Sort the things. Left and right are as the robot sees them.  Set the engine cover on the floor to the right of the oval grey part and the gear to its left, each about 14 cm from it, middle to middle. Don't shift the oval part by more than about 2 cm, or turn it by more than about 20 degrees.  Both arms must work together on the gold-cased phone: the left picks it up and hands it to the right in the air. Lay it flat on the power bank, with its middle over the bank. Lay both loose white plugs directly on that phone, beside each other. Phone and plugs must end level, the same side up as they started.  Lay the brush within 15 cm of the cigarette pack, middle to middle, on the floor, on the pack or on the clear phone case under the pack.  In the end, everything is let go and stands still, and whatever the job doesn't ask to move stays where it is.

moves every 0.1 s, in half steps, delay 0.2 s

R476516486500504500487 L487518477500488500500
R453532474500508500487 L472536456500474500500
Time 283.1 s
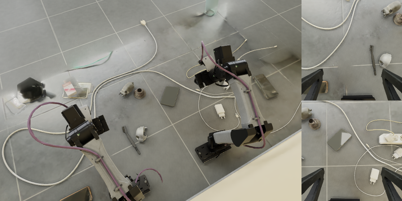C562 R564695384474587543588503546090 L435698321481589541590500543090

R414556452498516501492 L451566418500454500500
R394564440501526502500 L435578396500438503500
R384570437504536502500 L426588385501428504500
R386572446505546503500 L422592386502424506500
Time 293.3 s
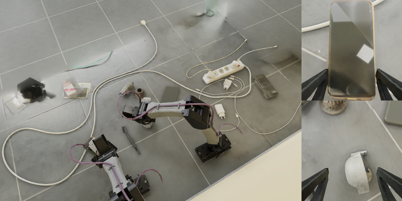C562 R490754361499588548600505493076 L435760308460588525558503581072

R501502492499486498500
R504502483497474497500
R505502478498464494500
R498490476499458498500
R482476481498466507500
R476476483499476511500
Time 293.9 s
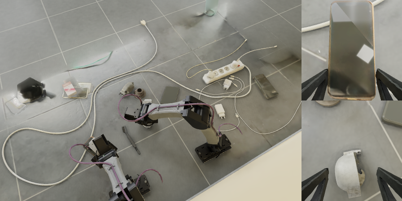C562 R495759360502588547600496503076 L435760308460588525558503581072

R473484489497484513500
R480496488497490513500
R481508487496492511500
R481520487496492511500
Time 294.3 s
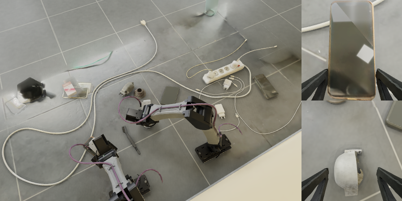C562 R494759359498588547599496510076 L435760308460588525558503581072

R480530488496492511500
R480540488495492509500
R480540488496492508500
R480536488495494507500
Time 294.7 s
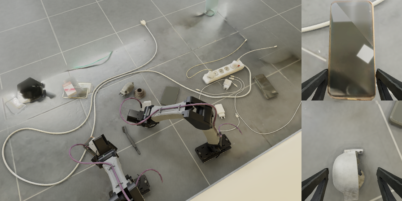C562 R495763359496588548599498511076 L435760308460588525558503581072

R481520487495494507500
R480508488496494508500
R483504488495494507500
R486504486495494507500
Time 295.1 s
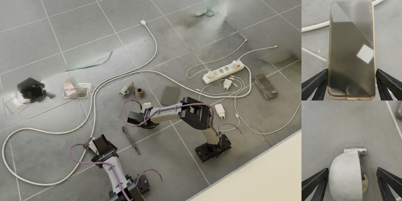C562 R494767359496588548599498511076 L435760307460588525558503581072

R487504487494494505500
R489504486495494504500
R488500489495494504500
R492500491497494503500
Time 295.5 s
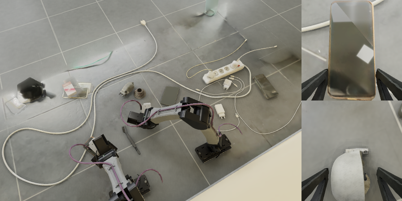C562 R493767359495588547599500512076 L435760307460588524558503581072

R496500495
hold
R497494500
R498494501
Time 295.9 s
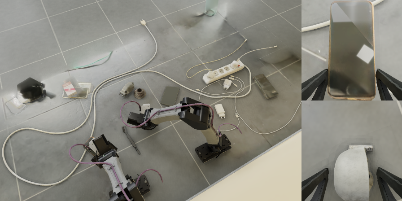C562 R493768358493589545599501514076 L435760307460588524558503581072

R498494501
R498494501
R498494501
R498494501
R498494501
R498494501
R498494501501502502460
R498496501501502502460
R498496501501502502460
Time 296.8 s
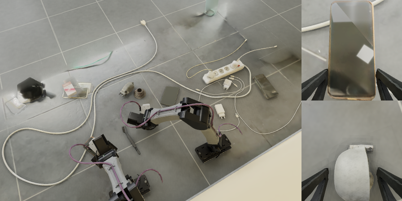C562 R492768358493589545599501515066 L435760307460588524558503581072

R498496501501502502460
R500496503501500502460
R498496501500500500460
R500488503
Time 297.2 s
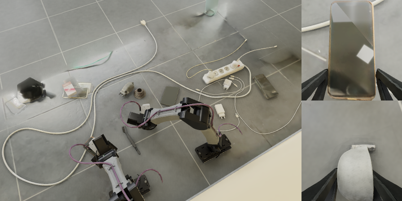C562 R492768358492589545599501515044 L435760307460588524558503581072

R498480501
R498468501
R497456503
R491448505
R488444505502500506490
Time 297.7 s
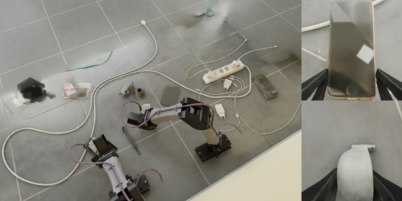C562 R494767357495589545599498515044 L435760307460588524558503581072

R488458505502500506490
R491472505
R493482504
R491484505
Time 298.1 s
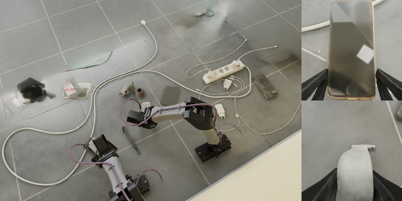C562 R493762357494589545599499515044 L435760307460588524558503581072

R488484505
R488484505502500506490
R488484505502500506490
R490486503
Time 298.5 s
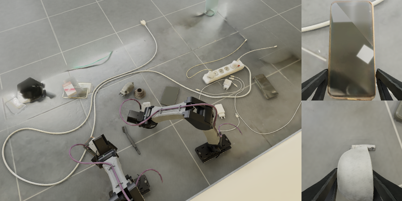C562 R494762357494589545599499515044 L435760307460588524558503581072

R493490504
R497496503
hold
hold
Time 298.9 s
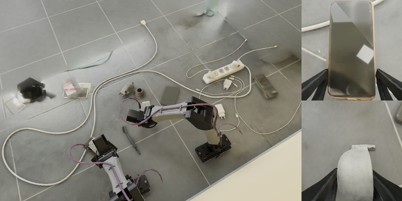C562 R492760357492589545599501515044 L435760307460588524558503581072

hold
R500472503 L514486517501516502490
R500444503 L528470534501534502490
R500424544500492500490 L554466569503568503490
R501418587501482502490 L573466598507592505490
R507450631500470497490 L589474618507612505490
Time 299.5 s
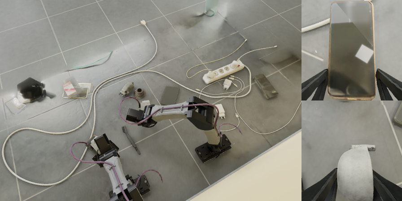C562 R491754358490589546599503516044 L438758311464589529568504573072

R514482659499462493490 L597484625508622504490
R507506663498452491490 L596482633511626504490
R487514658499444496490 L598476639517628502490
R473522657499440498490 L602470644520632499490
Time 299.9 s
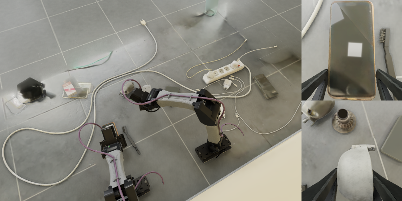C562 R495745379487588546597503522044 L450758324481589541595505532072

R467530656499440498490 L608470641520634496490
R470532656497440500490 L613470635518636493490
R472532658498440501490 L617474624515636490490
R475574621496446501490 L617480605511632488490
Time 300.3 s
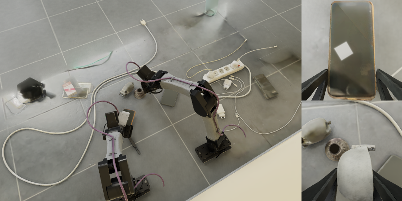C562 R495745409478588542590501544044 L465756349513588546593505463072

R480618583494454499490 L616486588506628485490
R483638532490466498490 L599492551500606484490
R477632506490474500490 L582494521496584483490
R470588498495482507490 L557496484493552482490
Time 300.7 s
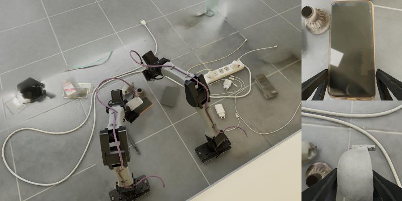C562 R497755428474589538581499558044 L478754371538586534555509417072

R473554502500488510490 L540496470490530482490
R475538505502490509490 L530498470490516482490
R478540502499492508490 L527496476490510482490
R482540497498492507490 L526494484493508482490
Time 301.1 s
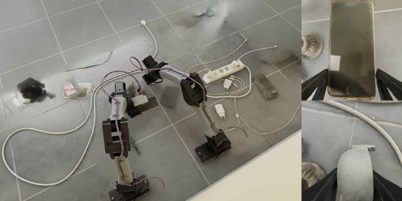C562 R496762428472589535579500562044 L482754371544586526538508408072

R483542496497492505490 L525494487493506482490
R485542494495492504490 L522494489494506484490
R485540494495494504490 L518496493496504485490
R485540494495494504490 L513496494497502490490
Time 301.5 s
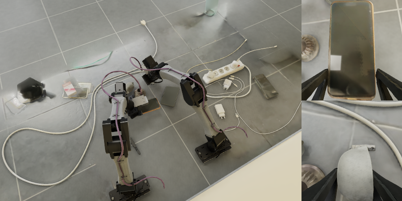C562 R495762429471589536578500562044 L483753370547585523536505407072

R485540494495494504490 L506498498499500493490
R488536495495494504490
R492528494495496504490
R495514494
